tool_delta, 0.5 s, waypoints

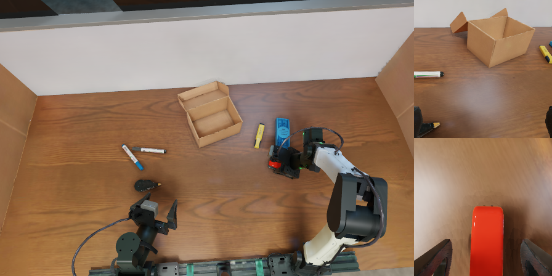R 269 909 295, -43 89 14, 32 0 95, 54. L -150 771 139, 29 26 92, 96 -13 -26, 91. Camera 940, -1 91 42, 100 1 0

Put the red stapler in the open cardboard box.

R499493516502500503459
